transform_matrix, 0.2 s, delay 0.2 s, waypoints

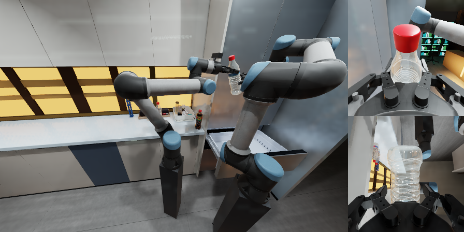R 366 -65 531, -37 83 -41, -91 -41 -2, 85. L 352 -38 597, 45 -88 -16, -89 -46 0, 57. Camera -460 52 666, 81 32 -49, 37 -93 0
right matrix: 0.188 -0.910 -0.369 0.366 -0.369 -0.414 0.832 -0.065 -0.910 -0.020 -0.414 0.531; gripper: 0.085
left matrix: 0.072 -0.890 0.450 0.352 -0.138 -0.456 -0.879 -0.038 0.988 0.001 -0.155 0.597; gripper: 0.057

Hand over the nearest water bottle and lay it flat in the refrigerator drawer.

right matrix: 0.192 -0.910 -0.368 0.359 -0.371 -0.415 0.831 -0.054 -0.909 -0.023 -0.417 0.541; gripper: 0.043
left matrix: 0.067 -0.894 0.442 0.353 -0.140 -0.447 -0.883 -0.039 0.988 -0.003 -0.155 0.596; gripper: 0.017
